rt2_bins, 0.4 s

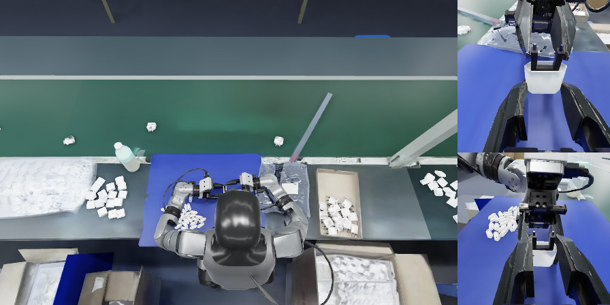R 250 37 103, -9 98 -17, 99 10 5, 22. L 248 52 65, 8 -96 -27, -100 -9 0, 33. Camera -125 38 1122, 47 -1 -88, 0 -100 1

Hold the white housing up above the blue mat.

0 128 129 133 132 135 127 218 128 128 128 128 128 128 184
